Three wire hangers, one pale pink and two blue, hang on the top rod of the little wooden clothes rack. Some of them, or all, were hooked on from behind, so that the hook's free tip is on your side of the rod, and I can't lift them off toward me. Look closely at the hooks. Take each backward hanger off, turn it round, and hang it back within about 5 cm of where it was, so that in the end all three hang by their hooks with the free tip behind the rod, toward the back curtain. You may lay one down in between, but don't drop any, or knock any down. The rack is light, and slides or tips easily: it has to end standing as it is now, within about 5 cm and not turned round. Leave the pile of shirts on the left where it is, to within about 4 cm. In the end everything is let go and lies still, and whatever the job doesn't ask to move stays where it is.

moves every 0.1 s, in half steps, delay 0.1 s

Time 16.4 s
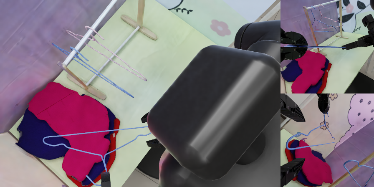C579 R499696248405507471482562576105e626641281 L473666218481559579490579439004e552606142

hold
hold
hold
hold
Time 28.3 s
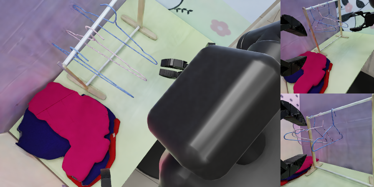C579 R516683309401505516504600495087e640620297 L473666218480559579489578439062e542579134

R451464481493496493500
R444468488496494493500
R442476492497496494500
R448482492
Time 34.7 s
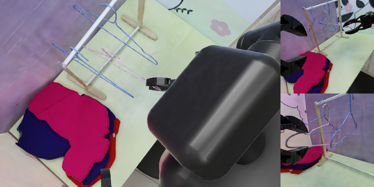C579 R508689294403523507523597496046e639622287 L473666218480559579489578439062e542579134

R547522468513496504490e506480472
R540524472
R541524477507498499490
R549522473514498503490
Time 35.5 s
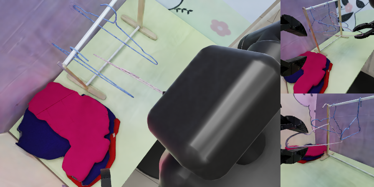C579 R524697284402517505518598512046e640618280 L473666218480559579489578439062e542579134

R537524472508498500490
R544522465515496505490
R536524471508496500490
R530528471510494499490
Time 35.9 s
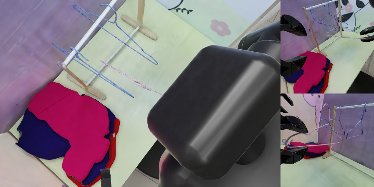C579 R533701278401516504516597520046e640618276 L473666218480559579489578439062e542579134

R532532461518492502490
R525528468511494500490
R502524468516490499490
R489526460527482499490
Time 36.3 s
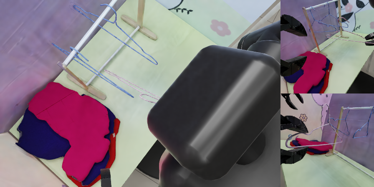C579 R538706272401515500515594531046e638620273 L473666218480559579489578439062e542579134

R465520458528480498490
R445508467528478498490
R431490472528478503490
R428484475525478506490
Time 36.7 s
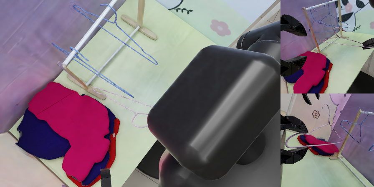C579 R531710264402519488510585552046e635625273 L473666218480559579489578439062e542579134

R452488485515486505490
R454484486515486505490
R442484478521480505490e491526528
R452482485514486506490e493522524
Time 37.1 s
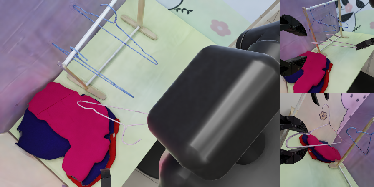C579 R521708260404519479501576565046e634629276 L473666218480559579489578439062e542579134

R452484485514486506490
R444486476520482506490
R452482488515488507490
R455482488513488507490
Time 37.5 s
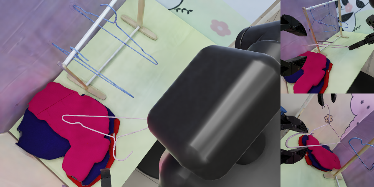C579 R511705257406519471491568573046e631634280 L473666218480559579489578439062e542579134

R454486481515484505490
R449482488515486507490
R469472480507492504490
R485464470
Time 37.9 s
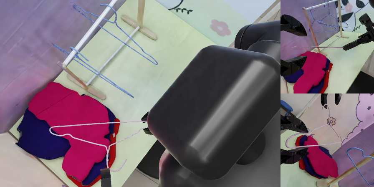C579 R503703255409519464482560578046e629638282 L473666218480559579489578439062e542579134

R492460466
R495464469
R498478480
R499490490
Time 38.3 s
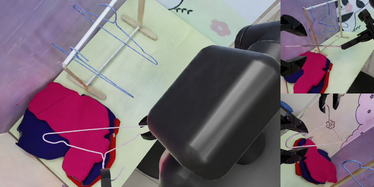C579 R501696250409519464481560578046e630636281 L473666218480559579489578439062e542579134

hold
hold
hold
L500500500500500500460
L500500500500500500460
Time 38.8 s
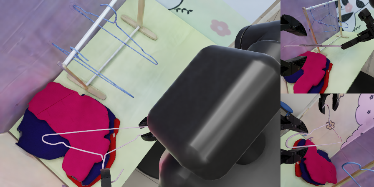C579 R501696249409519464481560578046e630636281 L473666218480559579489578439058e542579134

L500500500500500500460
L500500500500500500465
L500500500500500500476
L500500500500500500488e493492498
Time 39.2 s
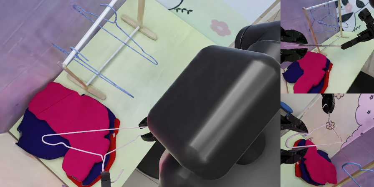C579 R501696249409519463481560578046e630636281 L473666218480558579489578439008e542579134

Le493492498
hold
hold
R500500500500500500540
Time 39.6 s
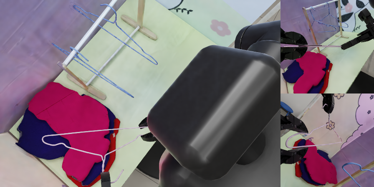C579 R501696249409519463481560578046e630636281 L473666218480558579489578439004e541578134

R500500500500500500540 L499500499500500497497
R499500499500500500540 L499500499505484479497
R499502499500500500540 L500500497511470462497
R499502499500500500526 L503502497517456439497
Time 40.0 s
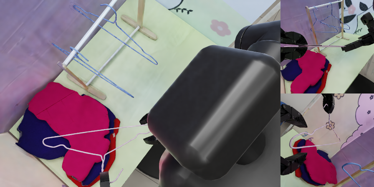C579 R501696249409519463481560578083e630636281 L473665218480558579501581441004e539576133

R499502499500500500517 L503504497518444424497
R499502499499500499507 L504506496520438414497
R499502499 L506506497521436410497
R499500499 L506508494521436410497
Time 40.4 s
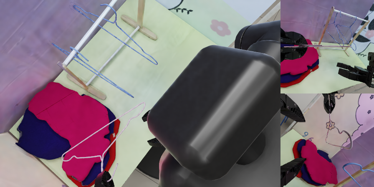C579 R501696248409519463481560578105e630636281 L472665218479557579564569467004e531570132

R499500499499498501500 L507506496521436410497
R499500499 L509506497521436410497
R499502499 L510502502521438410497
L510502502523438411497
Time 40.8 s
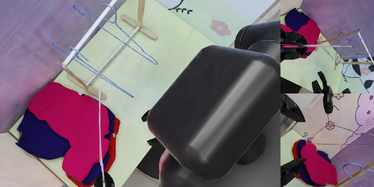C579 R500696248409518463480560577105e630637281 L472665217479558578598515515004e523563132

L508502503521436413497
R499502499499500499500 L508502503521438413497
R497500497 L508498506523440414497
L506500503520444420497
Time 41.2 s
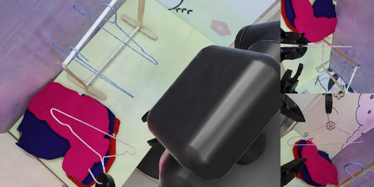C579 R500696248409519462481561577105e630637281 L472666217478559578569452555004e516556133

R499498499497500500500 L508500503518448427497e466480508
R499500499 L506500503515462444497e480488505
L504498504512472461497
L501498501506486480497
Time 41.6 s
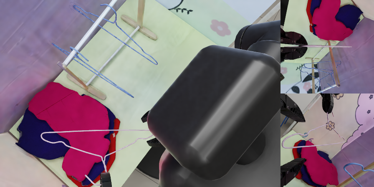C579 R500696248409518462481562576105e629637281 L473666218479559578518424562004e510552135

L503500500502498493497
hold
hold
hold
